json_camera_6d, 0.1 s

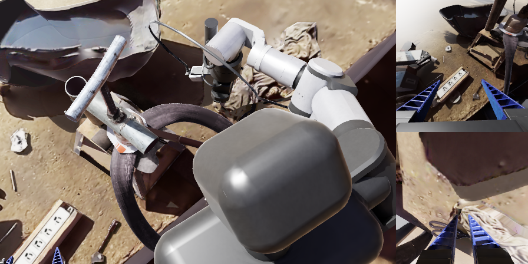R 81 -100 1224, -5 46 88, 28 -84 46, 27. L -377 284 877, -14 -58 80, 98 -18 5, 103. Camera 1168, 0 -30 -95
{"right": {"position": [0.081, -0.100, 1.224], "rotation": [-0.959, -0.270, 0.086, 0.279, -0.844, 0.458], "gripper": 0.027}, "left": {"position": [-0.377, 0.284, 0.877], "rotation": [-0.115, -0.792, -0.599, 0.983, -0.178, 0.047], "gripper": 0.103}}

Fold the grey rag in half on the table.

{"right": {"position": [0.081, -0.096, 1.230], "rotation": [-0.959, -0.271, 0.086, 0.279, -0.843, 0.459], "gripper": 0.027}, "left": {"position": [-0.377, 0.284, 0.877], "rotation": [-0.115, -0.792, -0.599, 0.983, -0.178, 0.047], "gripper": 0.103}}
